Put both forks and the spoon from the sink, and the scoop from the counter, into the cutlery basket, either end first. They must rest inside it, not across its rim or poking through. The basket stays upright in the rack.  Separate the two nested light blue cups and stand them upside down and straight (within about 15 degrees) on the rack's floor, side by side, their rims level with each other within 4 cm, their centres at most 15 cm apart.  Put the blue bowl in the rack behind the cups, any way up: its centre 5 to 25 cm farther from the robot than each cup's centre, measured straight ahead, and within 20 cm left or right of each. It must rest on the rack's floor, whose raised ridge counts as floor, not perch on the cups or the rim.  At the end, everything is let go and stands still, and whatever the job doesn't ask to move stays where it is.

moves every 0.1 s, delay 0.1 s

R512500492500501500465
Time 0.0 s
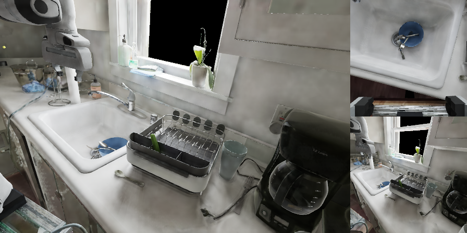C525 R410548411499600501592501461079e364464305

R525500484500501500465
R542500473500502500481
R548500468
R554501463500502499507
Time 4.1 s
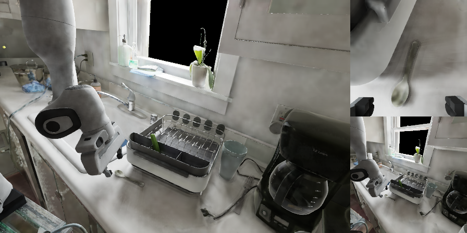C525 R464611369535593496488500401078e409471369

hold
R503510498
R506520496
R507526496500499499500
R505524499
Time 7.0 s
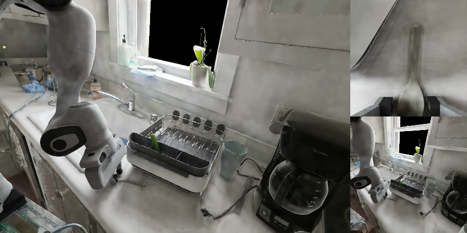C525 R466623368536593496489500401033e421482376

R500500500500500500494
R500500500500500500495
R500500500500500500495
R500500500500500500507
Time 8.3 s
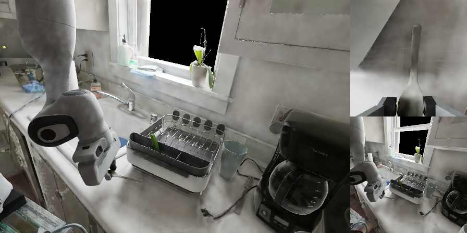C525 R462611360527596499499499400029e411468358

R497466474499482523500
R500464476498481524500e453485460
R505463485495482526500
R512462486492483525500
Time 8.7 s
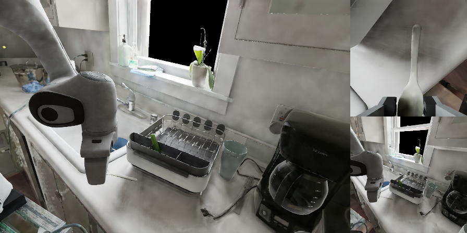C525 R461598350495600499525500403029e395459337

R522462490487484525500
R529462497484485525500
R537460502481484527500
R540458502480483528500
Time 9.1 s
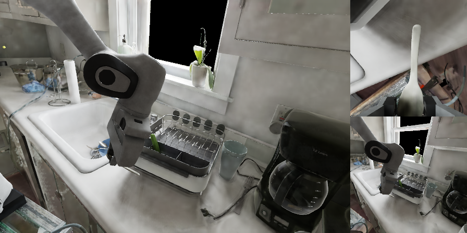C525 R470581347463590476548496412029e399460340

R543454501479483528500
R544452501478482529500
R548454508481478529500
R553457514485475528500
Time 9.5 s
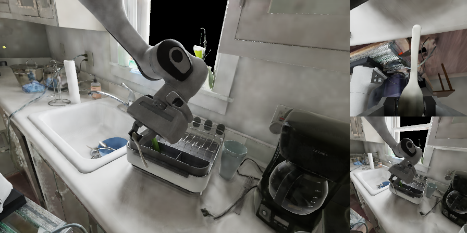C525 R488563347444556439572498431029e418471356

R551469526497472522500
R548479533507471519500
R535498529509478512500
R525511522506485508500
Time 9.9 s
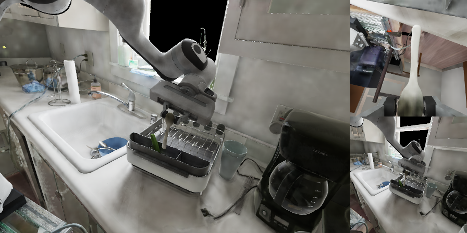C525 R508552359459540418591522466029e429483367

R514529514503493504500
R508533510
R502534505
R501534503
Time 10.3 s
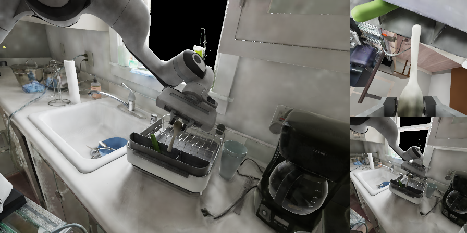C525 R513565364465541416593529476029e434491371

R500531501
R500529501
R500524501
R500520501
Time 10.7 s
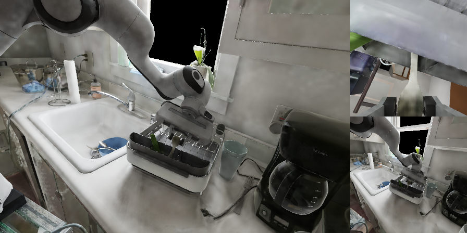C525 R513576364465541416593529475029e437495372

R500509501
R500502501
R500498501
hold
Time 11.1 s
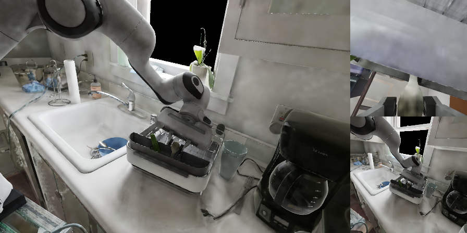C525 R513580364465542416593528476029e438497373

hold
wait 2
R500499501500500500514
R500499501500500500514
R504490509500500500510
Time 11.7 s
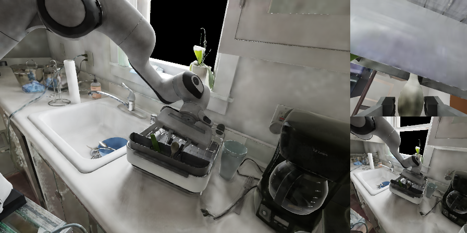C525 R513580364465542416593528475043e438497373

R508482517
R511474522505502494500
R511474520509504489500
R509479505517508480500
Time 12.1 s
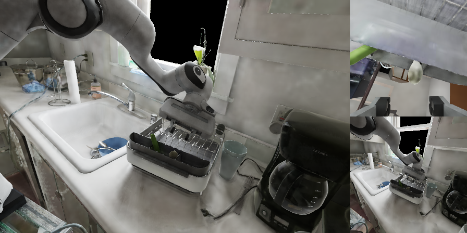C525 R516572371466547419594524475043e436495373

R506484495522510474500
R502491487526510470500
R501491488526510469500
R501491491526510469500
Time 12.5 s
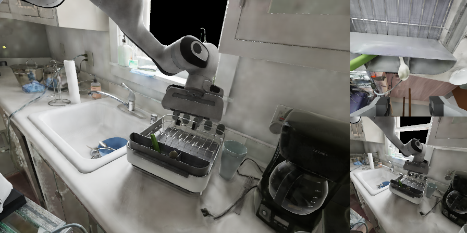C525 R520564370482581444593496464043e426478361

R502491490526511469500
R503490489526511469500
R503490490526510469500
R511493493527512470500
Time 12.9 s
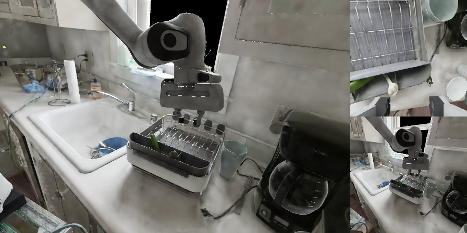C525 R522559366517596479577473443043e409464347

R518496495528514471500
R539507501527517478500
R552514506526517485500
R540513508515509494500
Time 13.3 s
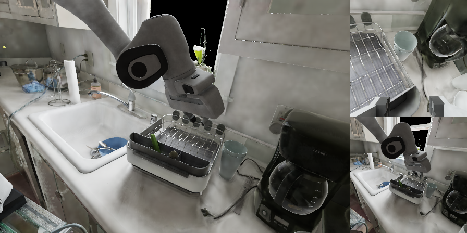C525 R532558364551586507550477416043e408463343

R541514510512508500500
R548515512515511504500
R563524514515511505500
R561528512513510505500
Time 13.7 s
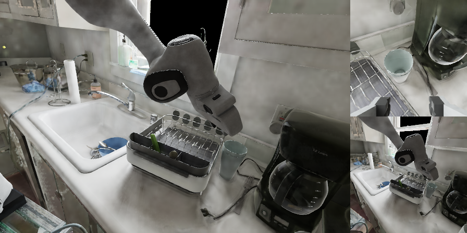C525 R554567369552583518534499406043e426474347

R545516512510508504500
R535509511509505503500
R518506503505503502500
R507504500
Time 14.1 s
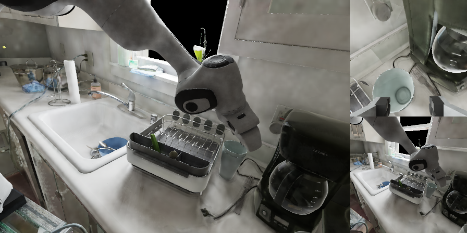C525 R568572373550583523525512404043e439485348

hold
hold
hold
hold
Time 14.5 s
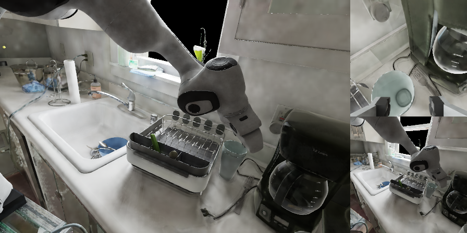C525 R568573373550583524524512404043e440487348

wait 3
R506510502500500500480
R511520504500500500480
R516529506500500500494
R517529506499500499509
R513522505
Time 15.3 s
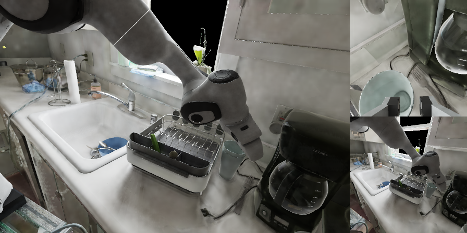C525 R572582374550583523524512404022e444493349

R508518503
R504515501
R503514500
R502508501
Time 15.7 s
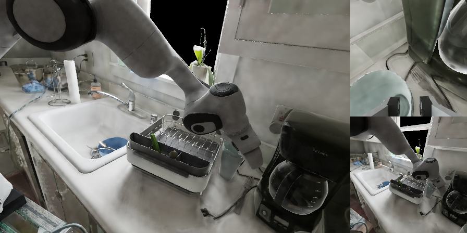C525 R575590375550583522524511404022e448500350

R502502501
R501498501
hold
hold
